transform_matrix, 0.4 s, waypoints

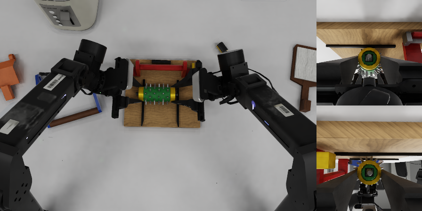R 369 -45 49, -2 87 -49, -100 -2 0, 42. L 369 64 49, -1 -72 -70, 100 -1 -1, 41. Camera 160 5 759, 24 0 -97, 2 -100 0
right matrix: 0.012 -1.000 -0.016 0.369 -0.493 -0.020 0.870 -0.045 -0.870 -0.002 -0.493 0.049; gripper: 0.042
left matrix: 0.001 1.000 -0.011 0.369 0.698 -0.009 -0.716 0.064 -0.716 -0.007 -0.698 0.049; gripper: 0.041

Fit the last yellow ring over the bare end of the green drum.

right matrix: 0.010 -1.000 -0.016 0.369 -0.495 -0.019 0.869 -0.045 -0.869 -0.001 -0.495 0.049; gripper: 0.054
left matrix: 0.003 1.000 -0.008 0.370 0.708 -0.008 -0.706 0.065 -0.706 -0.003 -0.708 0.048; gripper: 0.054
